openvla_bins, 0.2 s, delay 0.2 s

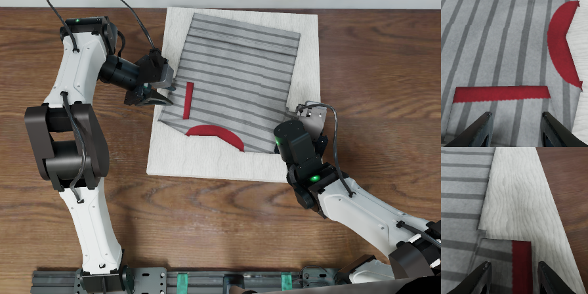R 185 -53 854, 16 -58 80, 98 20 -5, 35. L -118 -119 847, 75 30 58, -12 94 -33, 35. Camera 904, 1 -33 -95

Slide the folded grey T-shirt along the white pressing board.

128 128 128 129 127 129 66 131 124 136 127 127 125 99
